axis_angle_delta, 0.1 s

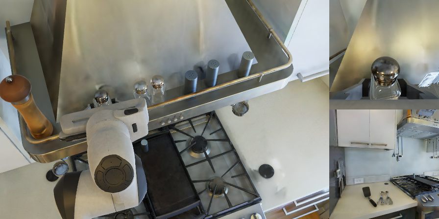R 480 -5 863, 87 -6 -50, -7 -100 0, 44. Camera -1 -2 1566, 50 -17 -85, -33 -94 -1

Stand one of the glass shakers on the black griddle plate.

position: 0.4 0.1 1.9; gripper: 3.9
